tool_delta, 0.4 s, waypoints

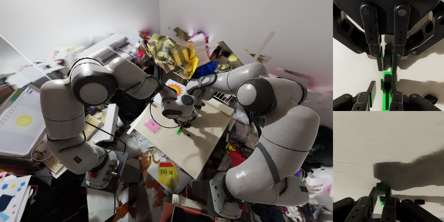R 131 847 410, -38 70 -60, 85 0 -53, 18. L 103 837 376, 1 100 3, 86 1 -51, 28. Camera 864, -1 85 52, 100 1 0

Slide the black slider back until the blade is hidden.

R500500500500500500482 L502504504499496502500
